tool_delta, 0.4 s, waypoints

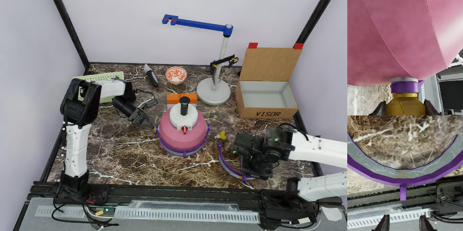R 277 747 252, 1 100 -1, 97 -1 -25, 34. L -95 767 460, 78 32 -54, 2 -87 -49, 41. Camera 863, 0 83 56, 100 0 0

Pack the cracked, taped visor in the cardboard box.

R503497554500500499499 L500500500500500500489
